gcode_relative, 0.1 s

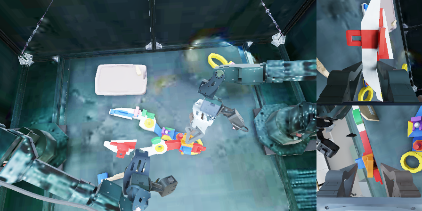R -37 -76 191, -61 35 -72, 65 -31 -70, 45. L -66 91 153, 75 -3 -66, 61 -33 72, 24. Camera -168 27 795, 37 -3 -93, -9 -100 -1

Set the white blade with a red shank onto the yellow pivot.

T1 G91 G1 X0.0 Y0.0 Z0.0 A0.0 B0.0 C0.0 S45.4
T2 G91 G1 X0.0 Y0.0 Z0.0 A0.0 B0.0 C0.0 S11.0
